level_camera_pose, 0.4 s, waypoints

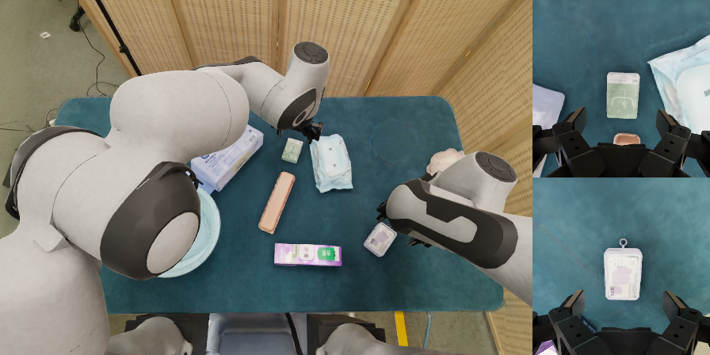R 343 756 152, -12 98 -13, 76 1 -65, 85. L 87 756 432, -1 100 -1, 95 0 -32, 78. Camera 854, 0 93 37, 100 0 0
R586689288488598487576501435085 L522689358499600499595500468078

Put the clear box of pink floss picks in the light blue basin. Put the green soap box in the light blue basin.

R584704287488598486576500435085 L522704358500600499595500468078
